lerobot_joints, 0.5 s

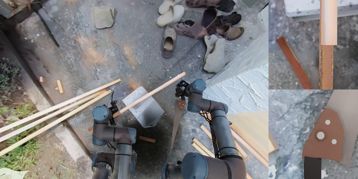R joints 89 -70 107 -125 -90 -21, 553 -94 67, -2 0 -100, -35 94 1, 87. L joints 100 -114 133 -109 -91 -123, 274 402 170, 0 0 -100, -72 -69 0, 55. Camera 276 230 1242, 19 5 -98, 23 -97 0
{"right_j1.pos": 89.2, "right_j2.pos": -69.7, "right_j3.pos": 107.0, "right_j4.pos": -125.5, "right_j5.pos": -90.2, "right_j6.pos": -20.7, "right_grip.pos": 100, "left_j1.pos": 99.9, "left_j2.pos": -113.5, "left_j3.pos": 132.8, "left_j4.pos": -109.4, "left_j5.pos": -90.6, "left_j6.pos": -123.0, "left_grip.pos": 63}

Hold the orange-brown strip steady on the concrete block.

{"right_j1.pos": 89.2, "right_j2.pos": -69.7, "right_j3.pos": 107.0, "right_j4.pos": -125.5, "right_j5.pos": -90.2, "right_j6.pos": -20.7, "right_grip.pos": 100, "left_j1.pos": 102.1, "left_j2.pos": -115.2, "left_j3.pos": 134.3, "left_j4.pos": -108.9, "left_j5.pos": -90.7, "left_j6.pos": -120.9, "left_grip.pos": 62}
